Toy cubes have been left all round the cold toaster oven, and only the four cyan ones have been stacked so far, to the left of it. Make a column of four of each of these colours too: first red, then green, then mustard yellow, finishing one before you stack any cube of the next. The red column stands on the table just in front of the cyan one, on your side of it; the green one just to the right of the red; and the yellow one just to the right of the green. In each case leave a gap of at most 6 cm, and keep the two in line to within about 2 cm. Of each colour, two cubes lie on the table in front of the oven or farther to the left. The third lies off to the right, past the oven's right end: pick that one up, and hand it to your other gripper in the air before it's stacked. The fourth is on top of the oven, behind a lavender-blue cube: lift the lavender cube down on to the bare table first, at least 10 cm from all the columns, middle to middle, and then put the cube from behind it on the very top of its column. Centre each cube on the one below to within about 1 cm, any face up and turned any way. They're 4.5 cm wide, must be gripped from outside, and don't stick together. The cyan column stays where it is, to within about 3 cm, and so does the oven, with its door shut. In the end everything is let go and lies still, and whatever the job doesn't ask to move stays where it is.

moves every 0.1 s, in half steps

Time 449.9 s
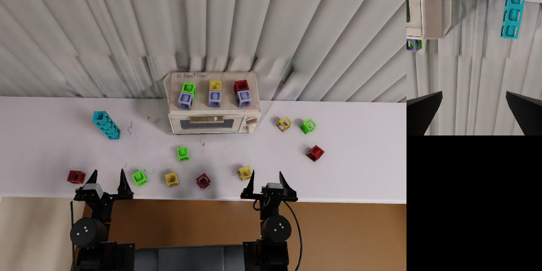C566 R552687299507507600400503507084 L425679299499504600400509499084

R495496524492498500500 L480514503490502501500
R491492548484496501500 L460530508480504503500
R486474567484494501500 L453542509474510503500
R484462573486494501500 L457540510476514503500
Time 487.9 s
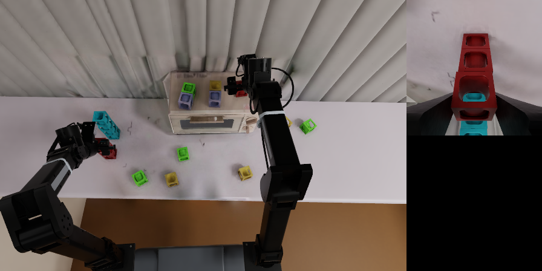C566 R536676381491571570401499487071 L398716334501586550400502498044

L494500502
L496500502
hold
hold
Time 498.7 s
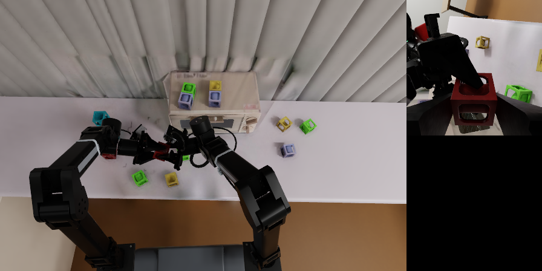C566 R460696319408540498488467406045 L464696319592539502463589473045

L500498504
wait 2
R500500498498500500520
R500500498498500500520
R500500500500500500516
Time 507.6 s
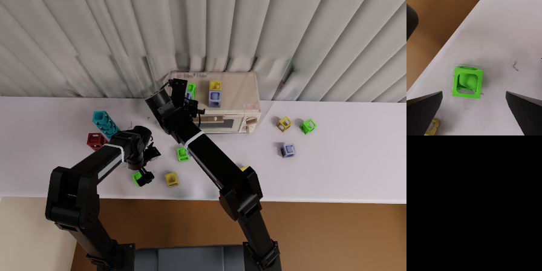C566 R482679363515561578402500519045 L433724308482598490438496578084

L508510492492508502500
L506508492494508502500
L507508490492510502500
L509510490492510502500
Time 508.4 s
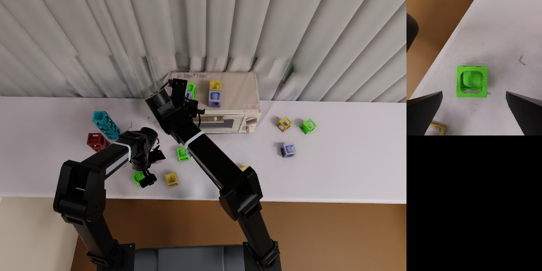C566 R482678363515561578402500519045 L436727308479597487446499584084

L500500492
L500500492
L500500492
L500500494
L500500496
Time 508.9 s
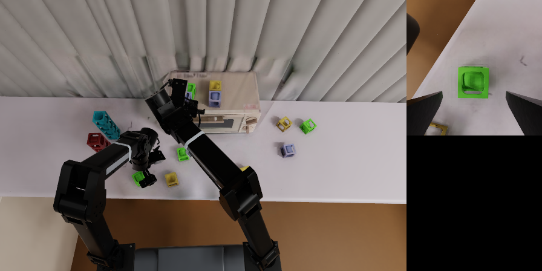C566 R482678363515561578402500519045 L436727307479597486446500584084

hold
hold
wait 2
R511504479498498502490 L496520498
R520506457494494506490 L490538495
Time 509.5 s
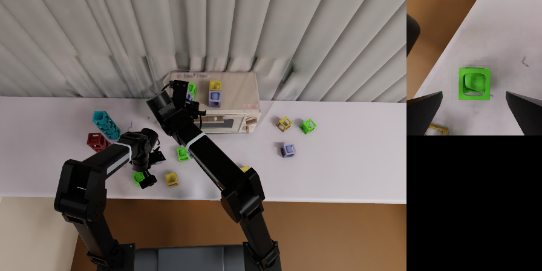C566 R484679360515562577402500519045 L435729306478597485446501584084

R527508445492492508490 L488550493
R527510443491490510490 L488548497
R531518444491490510490 L492538502502500500460
R533520444491492510490 L494530502502500500460
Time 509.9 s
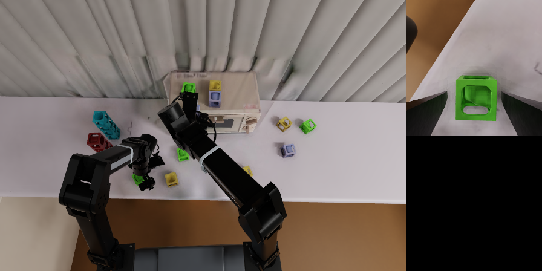C566 R491680349508566574401497514045 L434738305479596485446501584061

R533526448494492508490 L494516504502500500460
R535532450494492508490 L496506502502500500474
R535538456494492506490 L496502504502500500481
R536542462496494506490 L498502504502500500481
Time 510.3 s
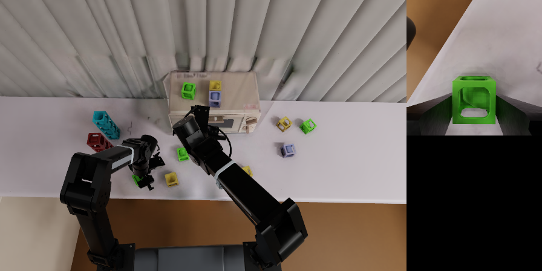C566 R498686339504569572401494511045 L434739305478596485446501584044

R534550472498494504490 L498502504502500500482
R531556478 L498502502
R527560485502498502490 L496478502
R527562491 L498452502
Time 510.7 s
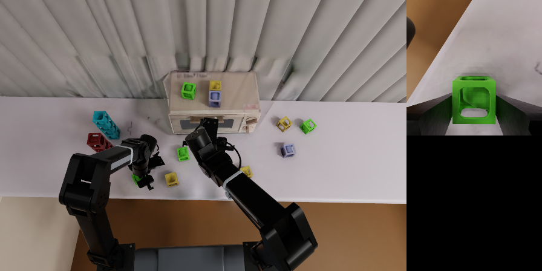C566 R505697334503570571401494511045 L433737305479597486446500584044

R524564499504500500490 L498432500
R522564503506502498490 L498428496
R520566505506502498490 L498456492
R522566507508504496490 L500480492
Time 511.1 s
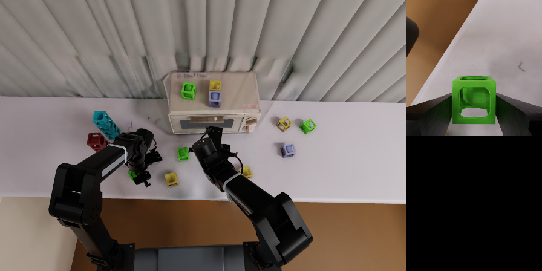C566 R509710334505569573401495512045 L433727306479597487446500584044

R520564507508506496490 L500496494
R518564507508506496490 L500496496
R516556507508506496490 L502496496
R512552507508504496490 L502496498
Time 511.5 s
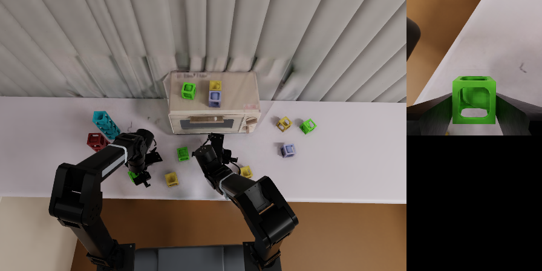C566 R512722334510566575401497516045 L433727305479597486446501584044

R510544507508504496490 L500498498
R508540504506504496490 L500498500
R506534502506504496490
R504532498506502496490
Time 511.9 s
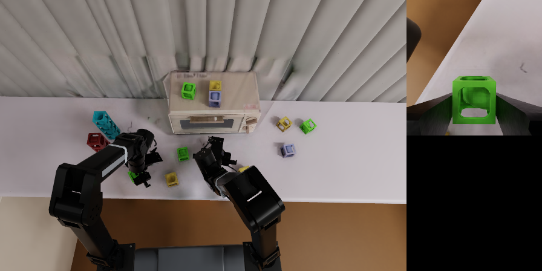C566 R513729335513562577402499518045 L433727305478597486446501584044

R502530498
R502526498504502498490
R502516498
R502514496
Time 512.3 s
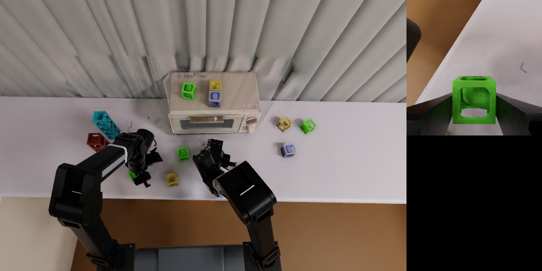C566 R513733336515560578402499519045 L433726305478597486446501584044

R502516496
R502516496
R502516496
R502516496
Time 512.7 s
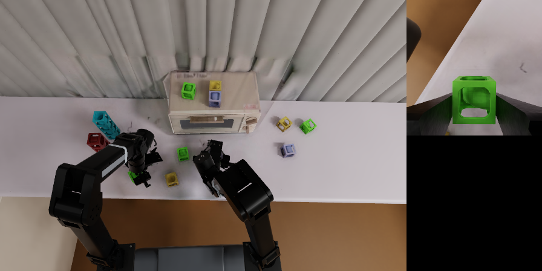C566 R513735336515560578402499519045 L433726305478597486446501584044

R502516496
R502514496
R502510496
R502506496
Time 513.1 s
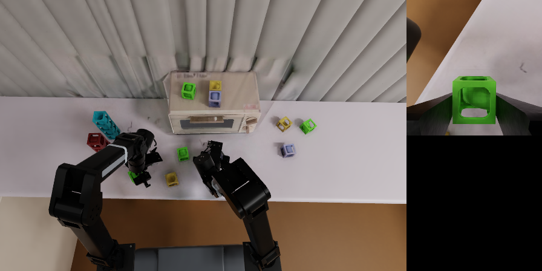C566 R513737336515560578402499519045 L433726305478597486446501584044

R502504496
R502504496
R502504496
R502504498
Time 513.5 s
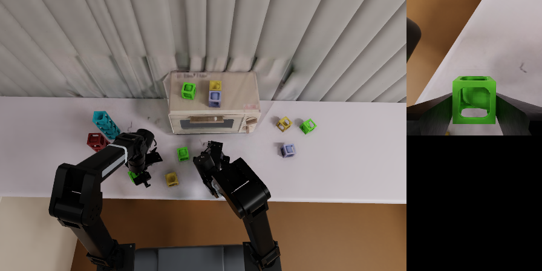C566 R514737335515560578402499519045 L433726305478597486446501584044

hold
hold
hold
hold
R500500500498500500520 L493504514500508500490
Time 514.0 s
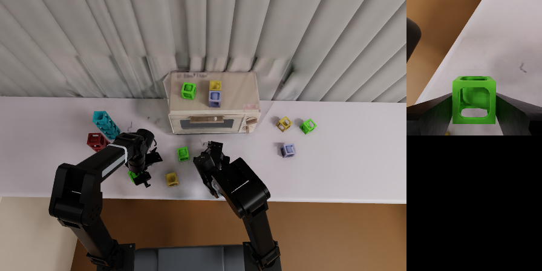C566 R514738335515560578402499519046 L433726305478597486447500585044

R500500500498500500520 L486508527500514500490
R500500500500500500515 L480512537500520500490
L476514541500522500490
R498474500 L475512545500526500490
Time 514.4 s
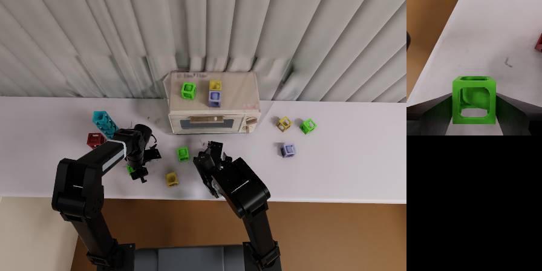C566 R514738335515560578402499519063 L430728311477597488455500589044

R500452498 L475512545500526500490
R504444498500498502500 L475512545498526500490
R510452497498494502500 L476512543498526500490
R532468500496488502521 L478510541498524500490
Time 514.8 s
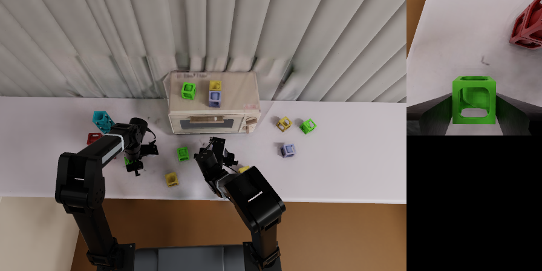C566 R514728336513560579402497519063 L426729320475597492468500595044

R550476505496482502521 L480508537498522500490
R564484510498480500512 L480508533500520500490
R561484513500478500500 L480510531500520500490
R561490515500478498500 L482510529498518500490
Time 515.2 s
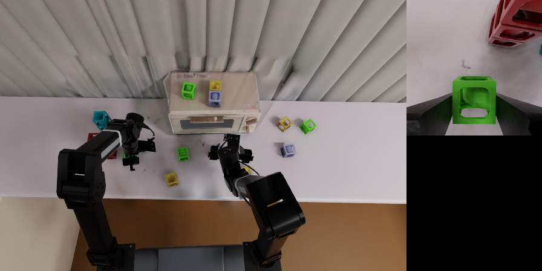C566 R527724337506561579401496510083 L422730326474597495480500598044

R561492515498478498500 L484508527498516498490
R563494516498478498500 L487508523498514498490
R563494516498480498500 L489510521498512500490
R561496515498478496500 L491512518498512500490
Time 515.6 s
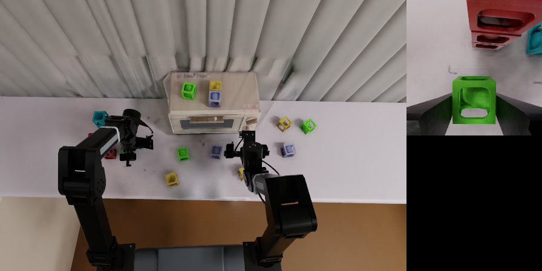C566 R542723340498563578400497500083 L420731332474597497489500599044

R559494519498478496500 L491512516498512500490
R561498519498478496500 L491514514500510498490
R561500517498478496500 L491518512500510500490
R561502517498478496500 L494520506500508500490
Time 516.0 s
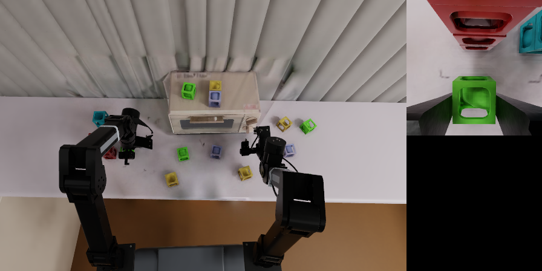C566 R554722343492563577400499491083 L418732334474597499494500600044

R559500517498480498500 L498522502
R559500517496480498500 L498520500
R559502517496480498500 L498518500
R559502517496480498500 L498518500
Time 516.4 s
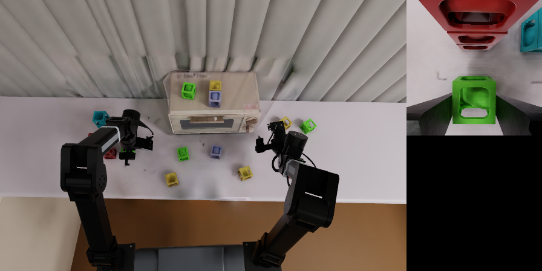C566 R570722348486565575402500481083 L418735334474597499496499600044

R559504517496480498500 L498518500
R559502519498482498500 L498516498
R559504519498482498500 L498514498
R557504519498482500500 L498514498
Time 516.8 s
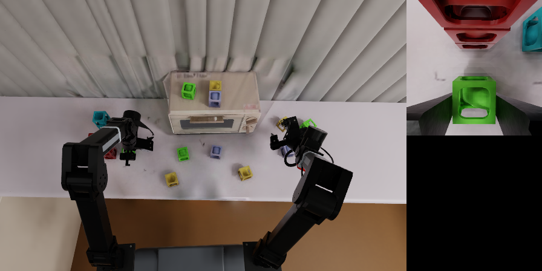C566 R583722352481566573404502473083 L418737334474597500496499600044

R557504519496484500500 L498514498
R557506519496484500500 L498512498
R557506521498484502500 L498510498
R555508521498486502500 L498508498
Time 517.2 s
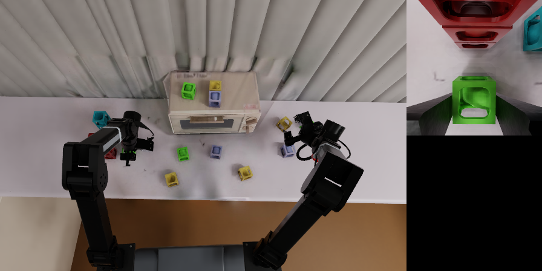C566 R595723356478567570406503467083 L418737334474597500496499600044

R553508521498486502500 L498508498
R545508519496488502500 L498508498
R541508516496488504500 L498506498
R533508514498488504500 L500504498
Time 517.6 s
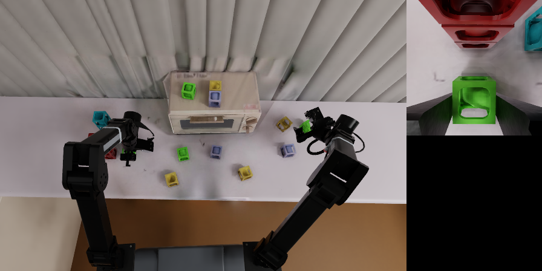C566 R607723361475569568407504462083 L418738334474597499496500600044

R527510512498490506500
R521510511498490506500
R517510511498490504500
R514510509498490504500
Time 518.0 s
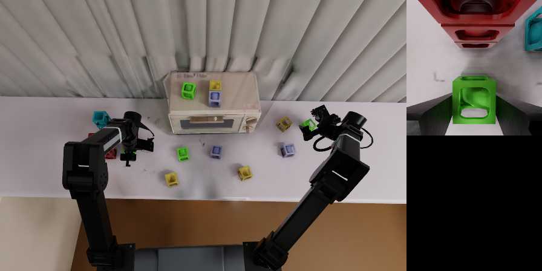C566 R614725364472570566409503458083 L418738334474597499496500600044

R512510507498490506500
R502508504500492506500
R500508502500492506500
R500506506500492506500
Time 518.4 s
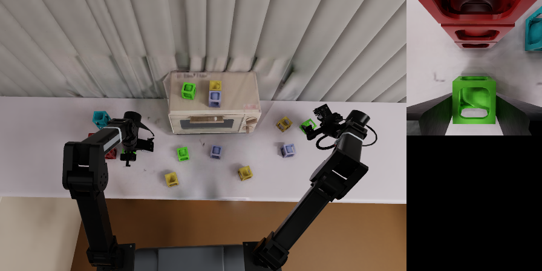C566 R617726365470571564411503455083 L418738334474596499496500600044

R500506502500494506500
R498508500500494506500
R500508504500492506500
R500508504500490506500
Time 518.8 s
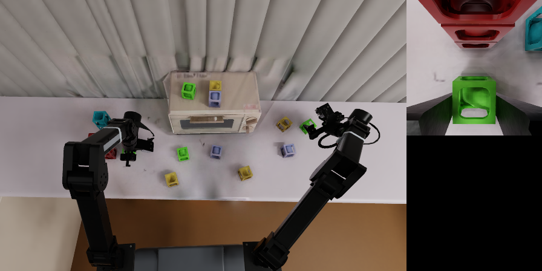C566 R619726366468571563412502453083 L418738334474597499496500600044

R498508502498490506500
R494506500498494506500
R490506497500496506500
R490504499500496504500
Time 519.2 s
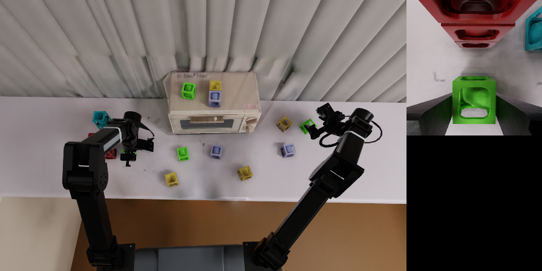C566 R620727366466572561413501451083 L418738334474597499496500600044

R492504500
R490504499
R490506499
R492504500
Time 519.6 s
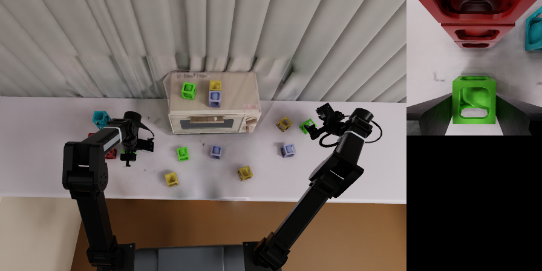C566 R619727366466571561413501450083 L418738334474597499496500600044

R494502500
hold
hold
hold
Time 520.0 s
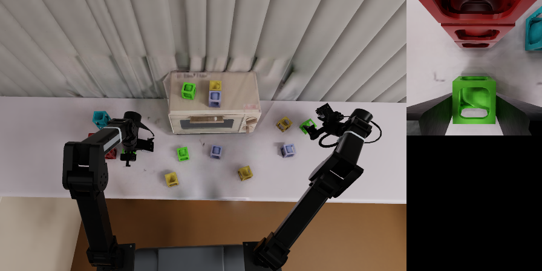C566 R619727366464571561414500449083 L418738334474597499496500600044

hold
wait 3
R500520500 L500500500500500500520
R500540498 L498500500500500500520
R500552498 L500500500500500500516
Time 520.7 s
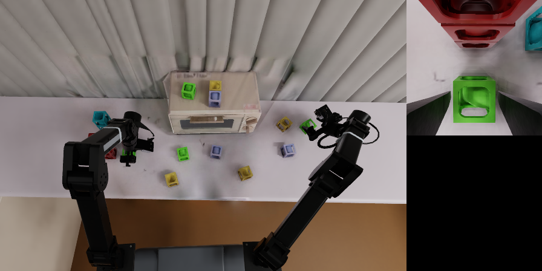C566 R618731366464571561414500449083 L418738334474597499496500600062

R500552500
R502538504502500500460 L500496500
R502530504502500500460 L500490500
R502516500500502500460 L500482500
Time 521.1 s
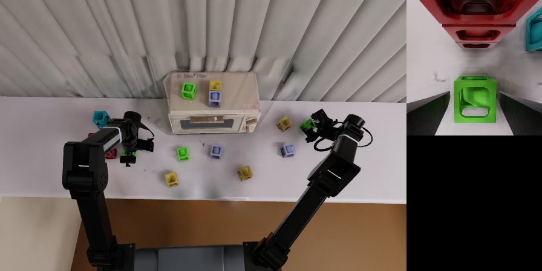C566 R618738366463570561414499449048 L418738334474597499496500600063

R502506500500502500474 L500474502
R502502500500502500481 L500470502
R502502500500502500481 L500472500
R502502498500502500481 L500472498
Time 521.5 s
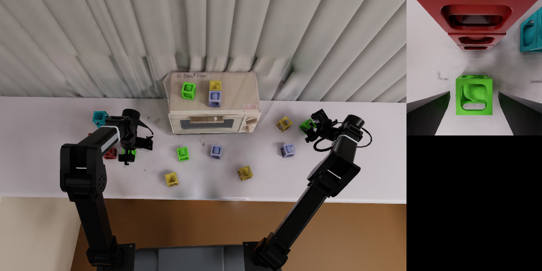C566 R618739367463570562414500449045 L418734334474597499496500600063

L500472500
R502482498 L500472500
R500466498 L500476500
R502456500 L500480498
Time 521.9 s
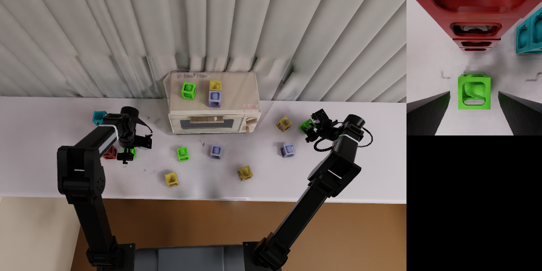C566 R618736366463570561414498450045 L418729334474597499496500600063

R504454502 L500484500
R504464502 L500486500
R504470500 L500488502
R504472500 L500490500
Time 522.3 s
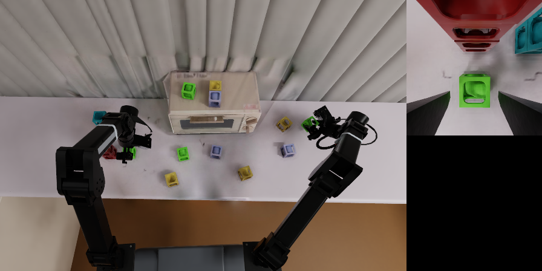C566 R618731366463570561414498450045 L418728334474597499496500600063

R504472500 L500490500
R506472502 L500490500
R506474502 L500490500
R506478502 L500492502
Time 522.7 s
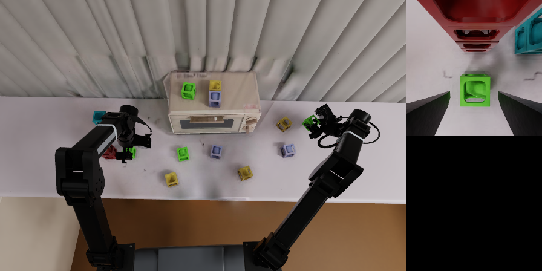C566 R618728366463570561414498450045 L418727334474597499496501600063

R504482500 L500492502
R504486500 L500494500
R504490500 L500494500
R506492500
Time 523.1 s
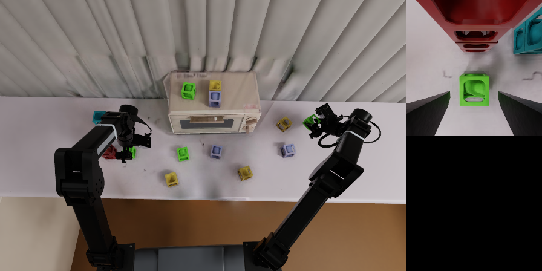C566 R618727366463570561414499450045 L418726334474597499496500600063

R506492500
R504494500
R502494502
R500496502
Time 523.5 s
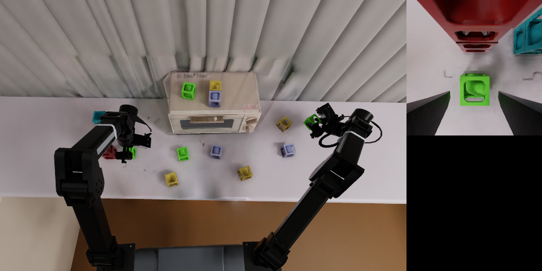C566 R618727366464570561413499450045 L418726334474597499496500600063

hold
hold
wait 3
R479498487502496500490 L510498497498496492521
R457494476504494500490 L520494495495492486521
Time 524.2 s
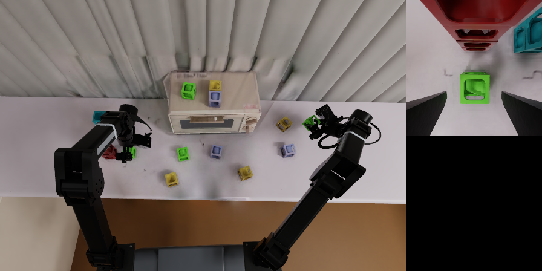C566 R616727364463570561414499449045 L419726334476597498495501600077

R441486473510490499490 L531490492493488478512
R435480476514488497490 L537490488491486475500
R433480474514488497490 L539492482491484473500
R435482474514488499490 L539492484491484473500
